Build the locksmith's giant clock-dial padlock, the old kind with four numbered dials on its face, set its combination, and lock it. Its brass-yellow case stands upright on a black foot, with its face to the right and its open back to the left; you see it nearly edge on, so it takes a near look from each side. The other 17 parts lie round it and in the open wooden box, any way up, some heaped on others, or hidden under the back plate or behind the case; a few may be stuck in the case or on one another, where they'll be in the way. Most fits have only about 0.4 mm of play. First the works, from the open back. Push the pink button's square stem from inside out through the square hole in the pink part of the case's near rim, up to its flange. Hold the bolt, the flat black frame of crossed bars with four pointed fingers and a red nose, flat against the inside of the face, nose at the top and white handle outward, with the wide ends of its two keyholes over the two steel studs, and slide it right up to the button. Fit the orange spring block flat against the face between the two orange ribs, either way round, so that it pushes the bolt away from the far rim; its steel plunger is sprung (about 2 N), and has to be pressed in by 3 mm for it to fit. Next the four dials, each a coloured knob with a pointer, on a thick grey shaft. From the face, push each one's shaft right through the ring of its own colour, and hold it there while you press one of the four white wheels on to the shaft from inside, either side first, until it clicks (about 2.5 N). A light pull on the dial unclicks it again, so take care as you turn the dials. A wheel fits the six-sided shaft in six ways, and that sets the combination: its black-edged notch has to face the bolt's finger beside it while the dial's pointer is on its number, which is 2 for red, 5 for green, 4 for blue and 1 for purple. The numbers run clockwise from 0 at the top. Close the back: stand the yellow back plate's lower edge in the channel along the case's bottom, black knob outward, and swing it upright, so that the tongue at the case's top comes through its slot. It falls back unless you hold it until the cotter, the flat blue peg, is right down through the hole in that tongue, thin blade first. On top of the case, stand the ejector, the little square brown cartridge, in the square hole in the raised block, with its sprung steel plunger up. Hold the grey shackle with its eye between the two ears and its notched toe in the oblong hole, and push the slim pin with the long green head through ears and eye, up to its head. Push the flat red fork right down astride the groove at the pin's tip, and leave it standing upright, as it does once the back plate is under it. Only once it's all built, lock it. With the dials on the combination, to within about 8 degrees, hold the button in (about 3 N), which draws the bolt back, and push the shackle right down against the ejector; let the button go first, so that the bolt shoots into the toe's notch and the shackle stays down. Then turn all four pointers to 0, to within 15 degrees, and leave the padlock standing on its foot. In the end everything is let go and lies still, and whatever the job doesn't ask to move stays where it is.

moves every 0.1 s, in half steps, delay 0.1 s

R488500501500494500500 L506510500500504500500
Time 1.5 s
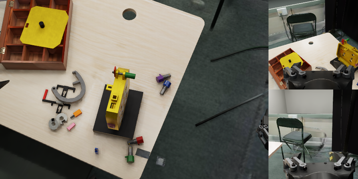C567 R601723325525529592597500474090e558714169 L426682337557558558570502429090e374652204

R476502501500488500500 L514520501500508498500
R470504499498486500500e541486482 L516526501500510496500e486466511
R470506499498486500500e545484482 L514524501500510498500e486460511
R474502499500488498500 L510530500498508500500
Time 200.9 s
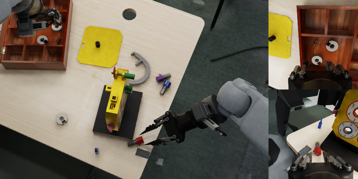C567 R507755314422560483466482592030e602663260 L435750408510595530401512495044e398633311

R494502500 L500502502496492500500
R494502500 L500504504496494500500
R494502500 L502506506
R494502498 L500508504498496502500e517492511
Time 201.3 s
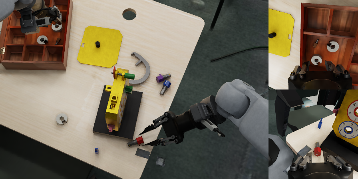C567 R506756314422560483466482592030e602664260 L436750409508596528401512489044e401634313

R496502500 L498510504e517492511
R496502500 L498508506500498502500
R496500498e500512494 L496506504
Re502512492 L498504502
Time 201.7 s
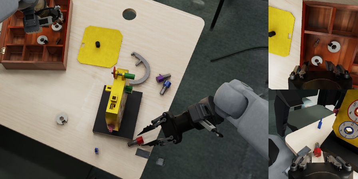C567 R505756314422560483466482592030e602665260 L436752409507596527401511487044e403633314

hold
hold
hold
hold
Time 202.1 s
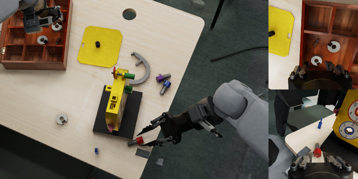C567 R505756313422560483466482592030e602666259 L436752410507596527401511487044e403634315

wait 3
L500504500
L500508502500498498500
L500510502
L500508502
L502508504
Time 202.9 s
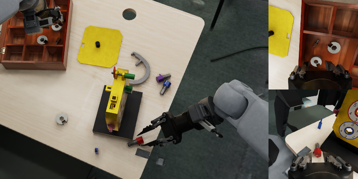C567 R505756313422560483466482592030e602666259 L436754410507596527402511486044e404634315

L502508504e514496509
L500508504e516494509
L496506504
L496506504
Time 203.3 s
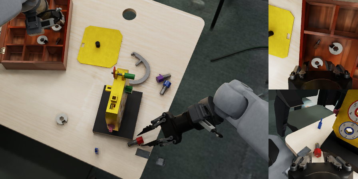C567 R505756313422560483466482592030e602666259 L436756410508596527402512486044e406634316

L500504502
hold
hold
hold
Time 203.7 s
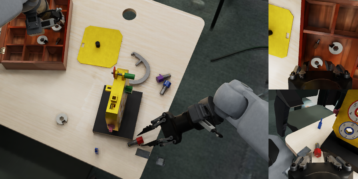C567 R505756313422560483466482592030e602666259 L436756411508596527402512486044e407634317

R500500500502500500469 L498500500498500500460
R500500500502500500469 L498500500498500500460
R500500502500500500480 L498498502500500500467
R500500502500500500482 L500500500500500500467
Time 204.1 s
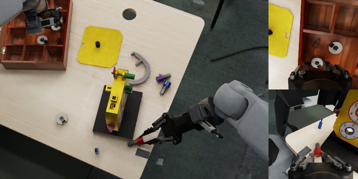C567 R505756313422560484466481592018e602666259 L436756411507596527402511486034e407634317

R498500502500500500482 L500500500500500500467
R498500502500500500482
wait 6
R500478500 L500474500
R500456500 L500450500
R502458504508500502490 L504446502
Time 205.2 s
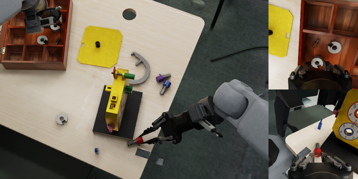C567 R505754313422560483466482592018e603665258 L435754410507596526402511486034e406633316

R500474504514502501490 L508460500500498498490
R500486498514504501490 L506468496
R498484498516504503490 L504468498500498498490
R500488500512502503490 L506476500
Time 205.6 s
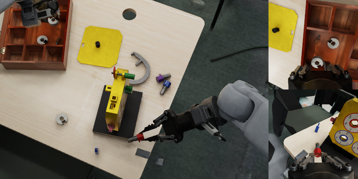C567 R505749314421561491468473591018e608662255 L435746410507596526402511484034e403629314

R500484502518504503490 L513480487496488494490
R500478506530506505490 L517478471492478490490
R502478500528506505490 L519480471491478488490
R496480496522504505490e524510459 L519486473492482490490
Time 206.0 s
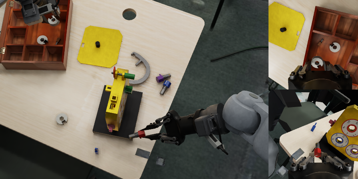C567 R506746316420560504473458586018e613661249 L437742407509597523405515473034e401628313

R496484498520504503490e518512463 L517490475492484492490e496488496
R498486500516504503490 L517490477492486492490e496488496
R498486500516504505490 L511492475492488494490
R498484504518504505490 L513494475490486492490
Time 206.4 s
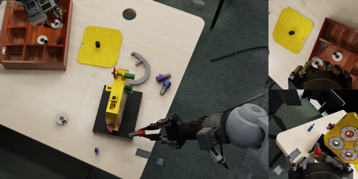C567 R506744317419557515476445580018e617662242 L440740401512598519410519461034e399626312

R500486500518504503490 L515492475490484490490
R500486502518504503490 L513492479492486492490
R500486500518504503490 L513494477490486492490
R500486502518506503490 L517492475490486492490
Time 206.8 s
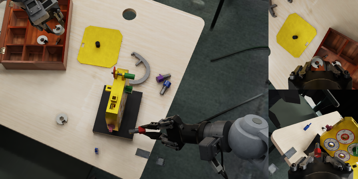C567 R507741318418552525480434573018e620663237 L443740396516598513416520450034e398626311

R500484502518506503490 L515492475490486492490
R500488500516504503490 L513492477490488492490
R500488500518504503490 L513492479490486492490
R500486502520504503490 L513492477488484493490
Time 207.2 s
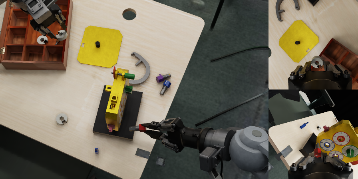C567 R507739319419547534484425564018e621664232 L446739391520598507423520440034e397626310

R500486502518504503490 L515492473488486493490
R500488502516504503490 L513494479490488494490
R502488502516504503490 L511494479490488494490
R502486502518506503490 L515492477488486493490e492512492
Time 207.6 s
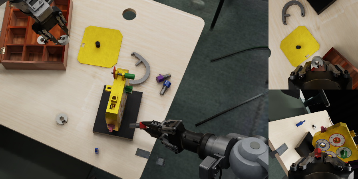C567 R507736320419539543487416553018e622666227 L449737386525597500431518429034e396627309

R502484504520506503490 L515494473486484491490e490514492
R500488500516504503490 L513496479490488492490
R500490502516504503490e499518478 L509496480490488494490
R502486504520504503490e497520476 L513492475486486493490
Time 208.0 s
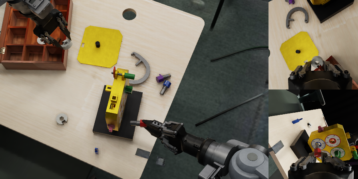C567 R507734321420533550490410543018e623668224 L451736382530595495439515422034e395628308

R502486504520506505490 L515494471486486493490
R502488504516506503490 L509496482490488494490
R500490502516504503490 L509496478488488495490
R502486504520504503490 L513494475486486493490
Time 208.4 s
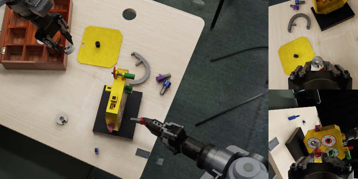C567 R507731321421523557494405530018e622671221 L453735377535593490448510415034e394628307

R504490506520506503490 L513494473484486491490
R502492504514504501490 L509496480488490495490
R500490504514504501490 L507496482490488494490
R498484506520506503490 L513492477486486493490
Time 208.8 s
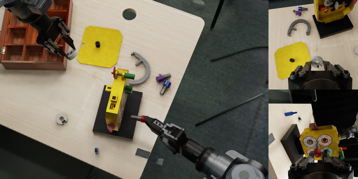C567 R508729322422515561496402518018e621674219 L456734372541590484456504410034e393629307

R496488504522506505490 L513494471484486493490
R498492502516504503490 L509496482488490495490
R498494504510502502490 L509496480488490495490
R494490506510502502490 L511494477486486493490
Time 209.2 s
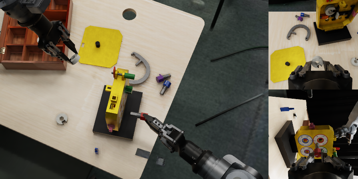C567 R508727323424505565498400505018e620677219 L458733367547586479465497407034e392630306

R492488506512504501490 L513494473484486493490
R494492504508502502490 L509496480488492495490
R488496505 L511496479488492495490
R482496507 L513494475484488493490
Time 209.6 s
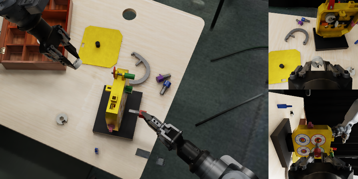C567 R506725324425500567499400499018e618679219 L461732363553581475472489405034e391631305

R476496505 L511494473482486491490
R484498503 L507496482488490495490
R492498500 L507496482488490495490
L515494475484488493490
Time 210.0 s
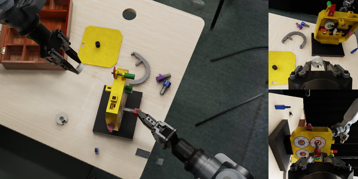C567 R503725325425500566499400499018e617680221 L463731359559576472480480404034e390632304

L513496471482486493490
L509496480488492495490
L509496480486492495490
L515492475482488493490
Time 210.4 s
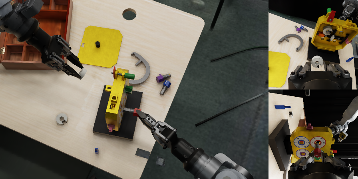C567 R503725325425500566499400499018e617680221 L465730354565570469487470405034e389633303

L513494473482488493490
L507496480488492495490
L509496480486492495490
L513494475482490493490
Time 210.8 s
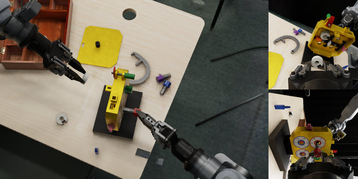C567 R503725325425500566499400499018e617680221 L468729350570563467493460409034e388634302

L513494471480488491490
L507498480488492495490
L507498478486494495490
L515494475482490493490
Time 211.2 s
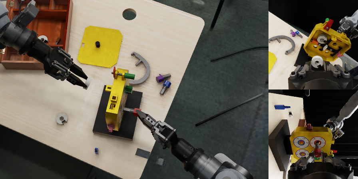C567 R503725325425500566499400499018e617680221 L470728346576555465497450413034e387635301

L513496471480490493490
L507498480486494495490
L507498480486494495490
L511494475480490493490
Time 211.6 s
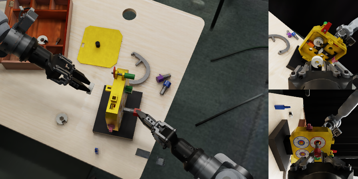C567 R503725325425500566499400499018e617680221 L473726342581547464500439421034e387636300

L513494469478490493490
L507498480486496497490
L507498482486496495490
L511494481484494493490
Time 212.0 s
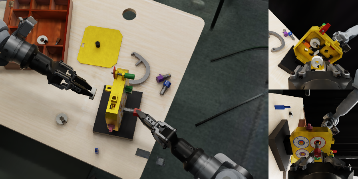C567 R503725325425500566499400499018e617680221 L474725338584540464501431428034e386637300

L509498478482494495490
L509496480484494495490
L511498479486496493490
L511498481486496493490
